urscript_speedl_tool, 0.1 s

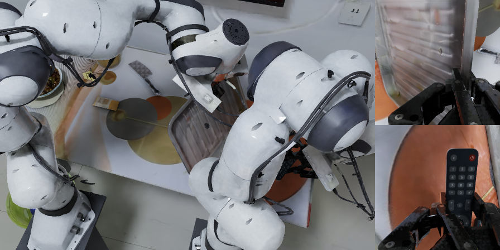R 316 1057 584, -59 79 14, -55 -52 65, 38. L 34 877 742, -22 93 29, -77 -35 53, 12. Camera 1136, 0 82 57, 100 0 0

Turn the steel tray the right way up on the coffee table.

speedl(in_tool([0.000, 0.000, 0.000, 0.00, 0.00, 0.00]), a=5) # right
rq_move(255) # right
speedl(in_tool([0.007, 0.111, 0.110, 0.41, -0.02, -0.06]), a=5) # left
rq_move(255) # left
